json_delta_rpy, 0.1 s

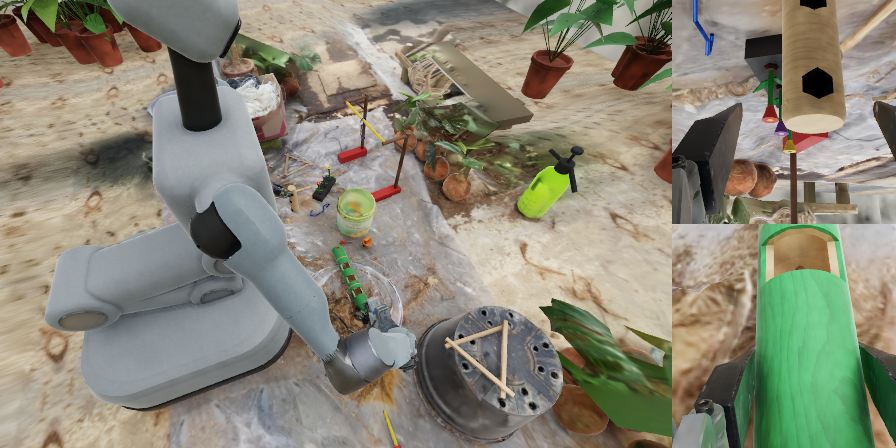R 316 -194 28, -1 73 -68, 100 2 0, 52. L 177 367 166, 60 32 -73, -49 87 -1, 67. Camera 61 -565 1149, 21 56 -80, 94 -35 0

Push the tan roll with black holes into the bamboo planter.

{"right": {"position": {"x": -2.2, "y": 0.5, "z": 0.0}, "rotation": {"roll": -0.1, "pitch": -0.2, "yaw": 1.0}, "grip": 0.11}, "left": {"position": {"x": 4.1, "y": 3.2, "z": -6.2}, "rotation": {"roll": 0.2, "pitch": 0.2, "yaw": -0.4}, "grip": 0.59}}
